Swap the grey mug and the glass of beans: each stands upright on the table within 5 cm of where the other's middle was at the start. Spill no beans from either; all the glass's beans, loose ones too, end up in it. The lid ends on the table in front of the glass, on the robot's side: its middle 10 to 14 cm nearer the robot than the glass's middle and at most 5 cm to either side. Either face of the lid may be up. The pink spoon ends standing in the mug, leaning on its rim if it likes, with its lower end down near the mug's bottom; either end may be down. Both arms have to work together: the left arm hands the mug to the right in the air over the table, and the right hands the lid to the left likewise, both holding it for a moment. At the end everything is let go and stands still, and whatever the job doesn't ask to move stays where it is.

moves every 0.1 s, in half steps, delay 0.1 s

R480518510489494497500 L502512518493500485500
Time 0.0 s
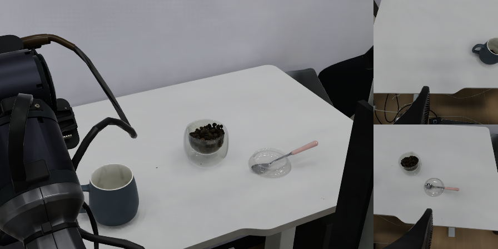C532 R578590441461565565585499553100 L448588368464566566588500548100

R461536523475486495500 L505524536485498471500
R443552533468482491500 L506532551480494462500
R436556535466482492500 L508534558480494458500
R448542529475488493500 L508526546486494469500
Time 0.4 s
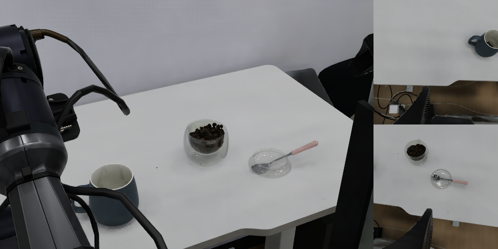C532 R571597445460577550581504559100 L448592374474577558586491550100

R448542529481488493500 L508526546486490469460
R445548532482486491500 L509528548482490470460
R450544528485490492500 L508526546483492474460
R451546532491490490500 L507526548482488476473
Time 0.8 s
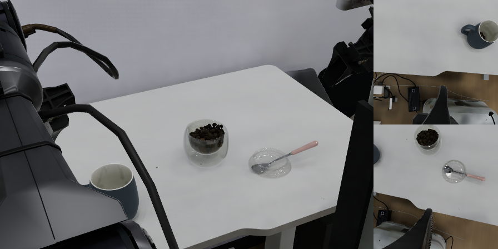C532 R564603448460583538577508564100 L450596380486585550583483554061

R448550533493486490500 L502528552478484478486
R455544531494488489500 L501522548481486481500
R452546534499488490500 L503522556481486481500
R446548534501484491500 L507526561479482479500
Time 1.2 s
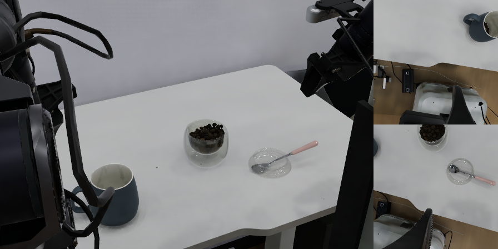C532 R556612453463588530573507568100 L450601387493593535576482563041

R452540534502486493500 L507522556482484483500
R447538538505486496500 L507526561483482485500
R441540540507484496500 L508532567481480485500
R446536534508486498500 L509528560483480486500
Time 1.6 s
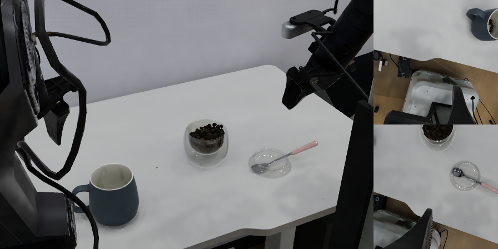C532 R548620457465590527568504573100 L451606396499598522568484571041

R444538536510486499500 L508532565484478490500
R439542540511486503500 L509536568482476491500
R446536536511488503500 L509532560486478494500
R444536536513490507500 L507536563488476495500
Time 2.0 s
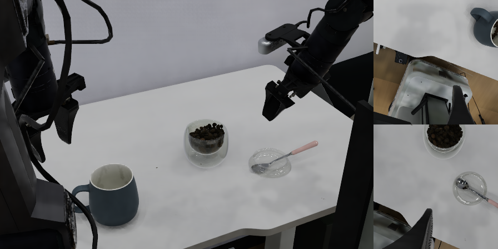C532 R541627462465589528563501577100 L452612404502599511560489579041

R442540535513490508500 L507540569488474495500
R450532528509492508500 L505532557491478497500
R448532529512492511500 L505536561491476499500
R447534531512492513500 L506542565492472501500
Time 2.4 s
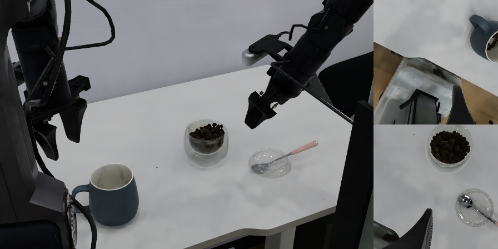C532 R533634467460587530559499581100 L453618414504600504548495588041

R460526525512494511500 L506534551494476500500
R460524525511496515500 L503534549496474501500
R458526526512496517500 L504536553496470501500
R454530527513496521500 L505542557498464501500
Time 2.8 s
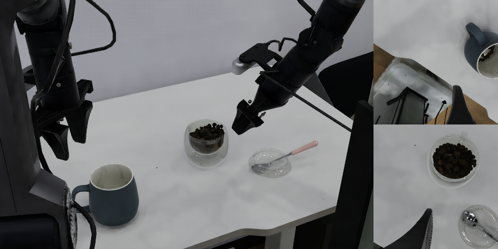C532 R528639470455583534558498582100 L454624422503600500536499593041

R452528528514496523500 L505544557498460501500
R456524527514498525500 L505542549498458501500
R461520523514498523500 L503538543499458503500
R472512517510500518500 L503526530501470502500
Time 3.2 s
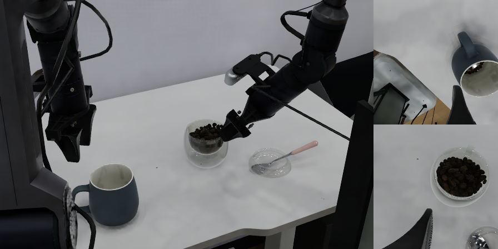C532 R521645474445574538556499583100 L455632430503600499512501599041

R478510515509500516500 L503522524501472502500
R480510515509500516500 L503520522500474500500
R481510512509500516500 L502522520500474500500
R485504511506500513500 L503516516500482500500
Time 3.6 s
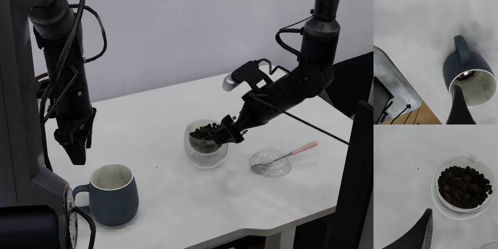C532 R518647475440568541556500583100 L455635434502600498498502600041

R488500508505500509500 L504514511500482500500
R492500507502500506500 L504514511500480500500
R494502506502500506500 L504518511500478500500
R494502506 L504516511500480500500
